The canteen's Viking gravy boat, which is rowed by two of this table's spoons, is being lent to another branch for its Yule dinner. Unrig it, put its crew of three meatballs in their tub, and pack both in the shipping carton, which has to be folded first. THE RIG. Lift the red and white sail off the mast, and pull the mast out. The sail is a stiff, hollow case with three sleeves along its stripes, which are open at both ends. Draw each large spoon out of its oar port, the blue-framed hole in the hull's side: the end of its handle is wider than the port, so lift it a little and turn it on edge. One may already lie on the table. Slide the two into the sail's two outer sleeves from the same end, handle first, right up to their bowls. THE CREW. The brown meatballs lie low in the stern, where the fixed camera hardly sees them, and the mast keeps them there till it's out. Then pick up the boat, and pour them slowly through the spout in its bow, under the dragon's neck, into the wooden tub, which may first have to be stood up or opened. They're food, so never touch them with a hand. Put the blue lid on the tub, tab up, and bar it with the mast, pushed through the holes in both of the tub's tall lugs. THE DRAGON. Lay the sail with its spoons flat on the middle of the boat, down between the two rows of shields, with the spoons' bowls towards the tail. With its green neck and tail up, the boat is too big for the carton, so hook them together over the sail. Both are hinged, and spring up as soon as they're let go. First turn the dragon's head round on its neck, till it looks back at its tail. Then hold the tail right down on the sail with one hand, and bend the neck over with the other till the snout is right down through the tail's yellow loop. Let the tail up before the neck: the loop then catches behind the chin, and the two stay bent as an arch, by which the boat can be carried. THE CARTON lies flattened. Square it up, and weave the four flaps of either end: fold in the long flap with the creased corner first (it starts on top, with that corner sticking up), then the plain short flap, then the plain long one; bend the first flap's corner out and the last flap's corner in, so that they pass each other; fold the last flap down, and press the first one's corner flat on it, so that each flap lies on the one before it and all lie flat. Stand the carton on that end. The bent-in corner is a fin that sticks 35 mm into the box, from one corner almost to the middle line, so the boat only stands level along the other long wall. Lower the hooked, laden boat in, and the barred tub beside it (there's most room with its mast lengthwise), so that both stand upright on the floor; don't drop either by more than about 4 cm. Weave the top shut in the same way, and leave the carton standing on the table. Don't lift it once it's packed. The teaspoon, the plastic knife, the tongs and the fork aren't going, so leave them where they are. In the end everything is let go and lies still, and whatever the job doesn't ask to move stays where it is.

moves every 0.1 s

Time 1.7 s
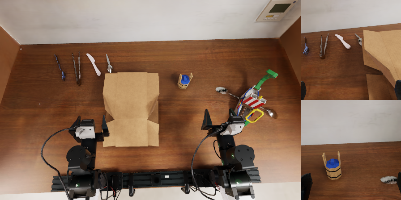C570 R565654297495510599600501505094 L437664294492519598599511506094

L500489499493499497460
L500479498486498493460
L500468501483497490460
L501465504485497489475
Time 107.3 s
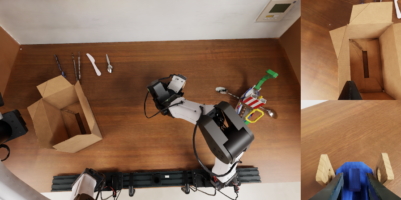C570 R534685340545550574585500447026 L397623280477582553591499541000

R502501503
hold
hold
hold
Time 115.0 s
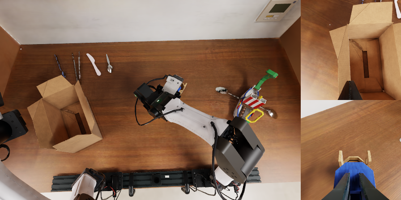C570 R527666327547551572584497447012 L397623280477582553591499541000

R498489499503499502500
R498492500
R499497499
hold
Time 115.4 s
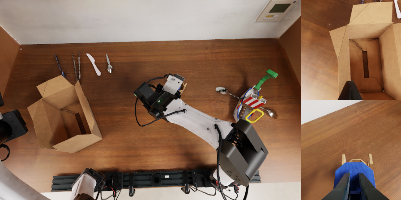C570 R526663327546550573585501447012 L397623280477582553591499541000

hold
hold
hold
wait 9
R510502512499496500500
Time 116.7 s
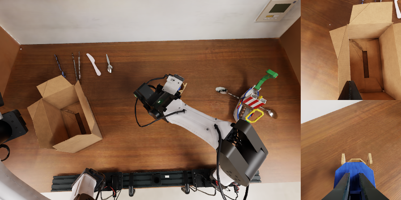C570 R526664328545550574585502448012 L397623280477582553591499541000

R520504523499492500500
R529505527496489496500
R534507528493487493500
R529511529492484493500
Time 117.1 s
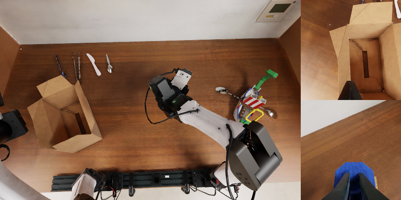C570 R534663337539546580588507453012 L397623280477582553591499541000

R526513529491482494500
R525514529491481494500
R523513531492480496500
R520512531494480497500
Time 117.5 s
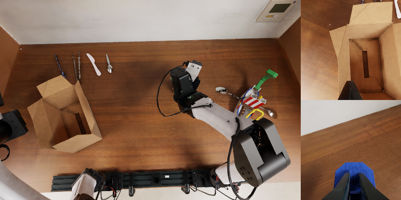C570 R545665347531547583593503464012 L397623280477582553591499541000

R518517530494480498500
R516526530494480498500
R515534528493481498500
R513544525492481498500
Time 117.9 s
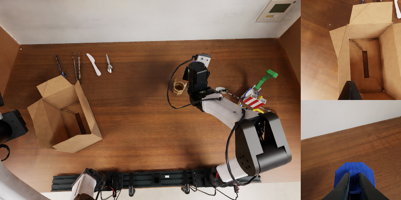C570 R554667357521546587597501476012 L397623280477582553591499541000

R511547524493482499500
R510547522493483500500
R509550520493484501500
R508545520495485502500
